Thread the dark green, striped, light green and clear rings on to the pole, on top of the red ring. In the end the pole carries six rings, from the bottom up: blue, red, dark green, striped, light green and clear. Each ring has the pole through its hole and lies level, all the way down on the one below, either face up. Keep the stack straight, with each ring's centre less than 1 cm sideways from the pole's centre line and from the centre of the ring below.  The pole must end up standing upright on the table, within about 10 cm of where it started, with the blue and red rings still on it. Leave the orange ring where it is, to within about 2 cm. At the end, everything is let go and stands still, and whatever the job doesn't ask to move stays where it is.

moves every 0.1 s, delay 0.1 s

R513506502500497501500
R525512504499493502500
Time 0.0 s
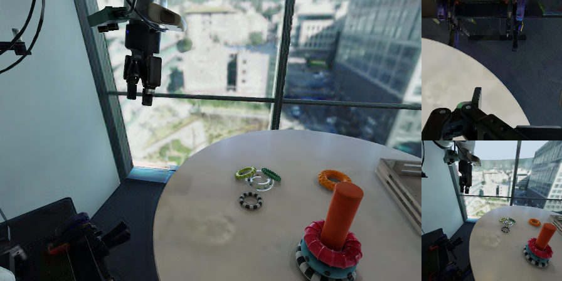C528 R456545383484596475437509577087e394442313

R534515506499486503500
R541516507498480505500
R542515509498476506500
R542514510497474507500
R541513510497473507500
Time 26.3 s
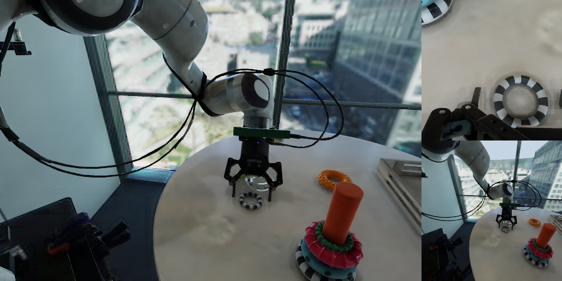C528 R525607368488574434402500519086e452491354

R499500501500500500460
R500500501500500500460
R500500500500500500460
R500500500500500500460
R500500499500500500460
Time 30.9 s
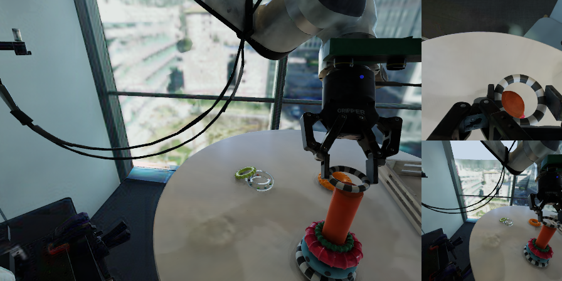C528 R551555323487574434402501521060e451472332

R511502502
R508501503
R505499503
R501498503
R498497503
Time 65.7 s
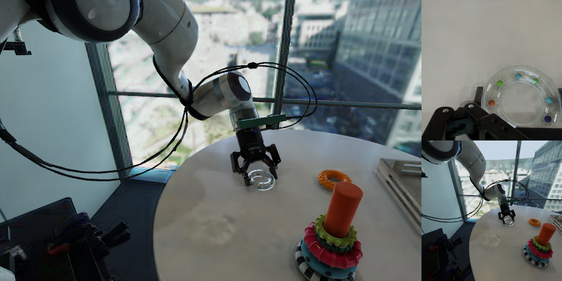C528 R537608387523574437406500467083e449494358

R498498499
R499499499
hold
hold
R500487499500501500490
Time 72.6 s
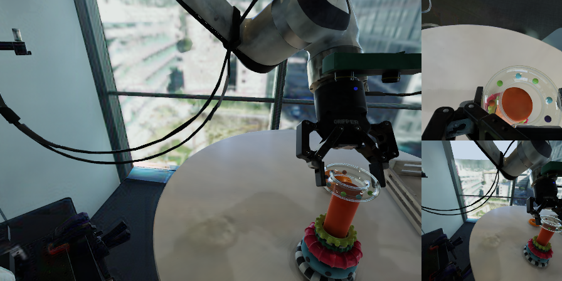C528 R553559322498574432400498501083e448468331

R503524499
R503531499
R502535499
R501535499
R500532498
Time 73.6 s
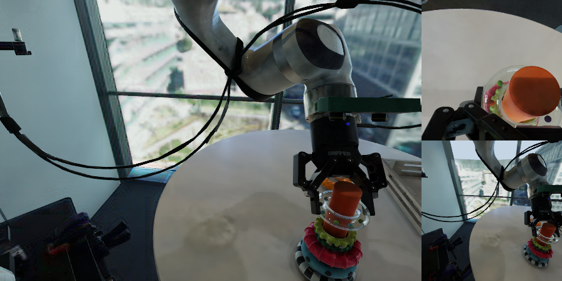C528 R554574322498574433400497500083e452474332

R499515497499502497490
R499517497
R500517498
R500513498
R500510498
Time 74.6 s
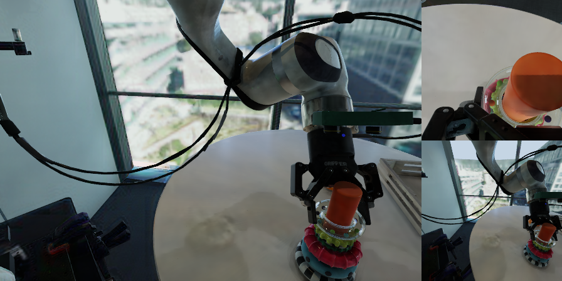C528 R554580322498574432400500502083e454476333

hold
hold
hold
hold
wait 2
R500499501501500501514
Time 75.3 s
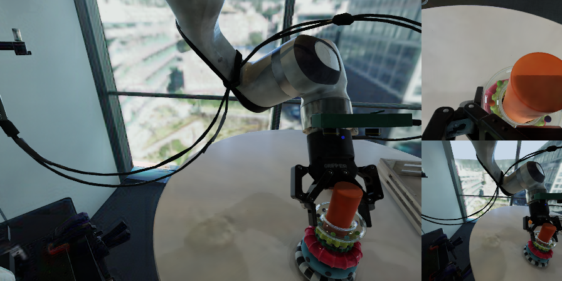C528 R554580322499573432400500502083e454476333

R500499501501500501505
R500498501500500501505
R500497501
R500492506
R500487510
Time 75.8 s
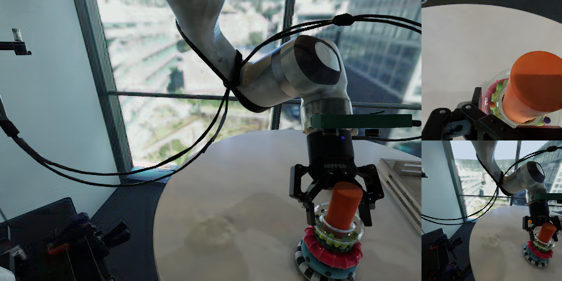C528 R554580322499573432400500502087e454475333

R500477519
R498468526
R497461531
R497459534
R496470525
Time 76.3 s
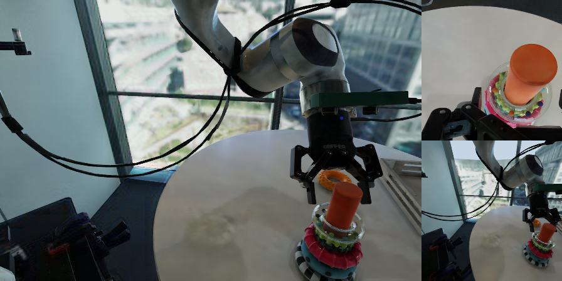C528 R555572329500573432400502502087e453475334

R495483515
R495494506501500503500
R494499501501500504500
R494500501501500504500
R494500501501501504500
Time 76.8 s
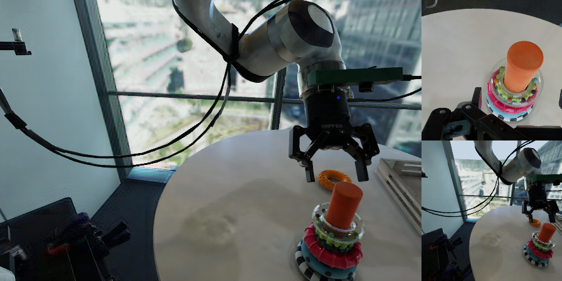C528 R555566334501573432400502501087e452474335

R496499500
R498498500
hold
hold
hold
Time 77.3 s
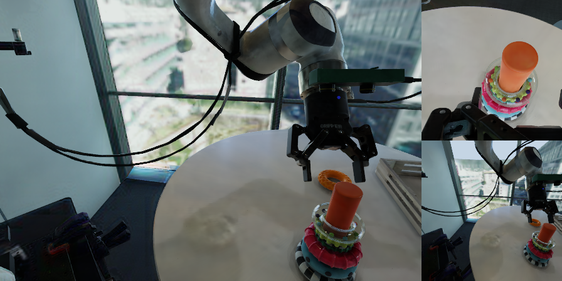C528 R554566334498574433400499502087e452474335

hold
hold
hold
R501502500
R501502499
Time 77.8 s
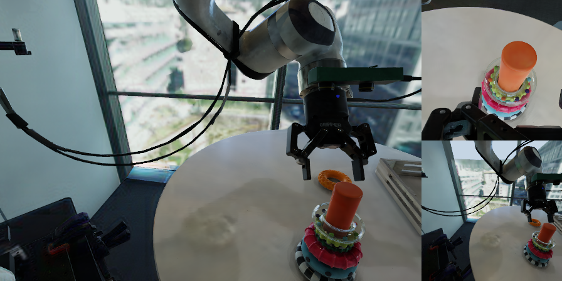C528 R554566334498574432400499502087e451475336

R501502500
hold
hold
hold
hold
hold
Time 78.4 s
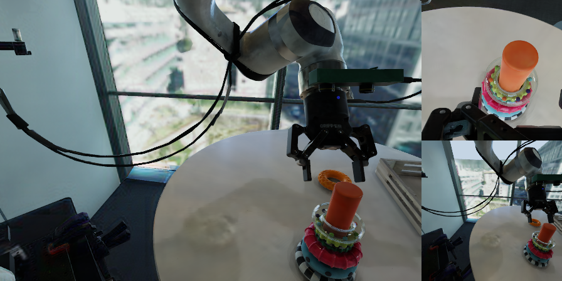C528 R554566334498574432400499502087e452475336

hold
hold
hold
hold
hold
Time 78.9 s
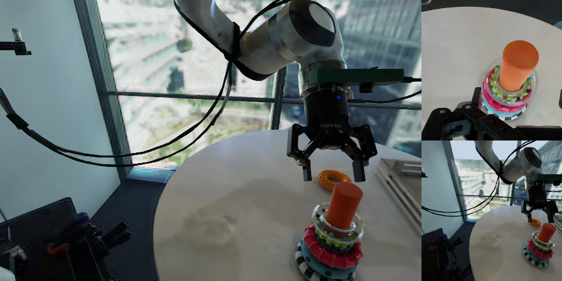C528 R554566334498574432400499502087e452475336

hold
hold
hold
hold
hold
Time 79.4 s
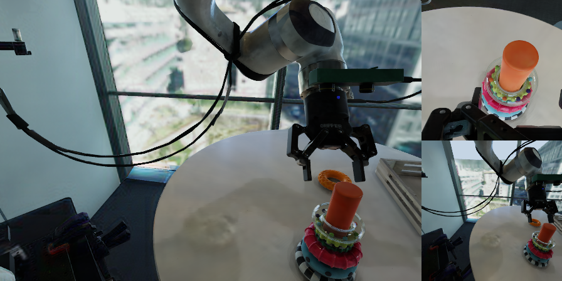C528 R554566334498574432400499502087e452475336

done
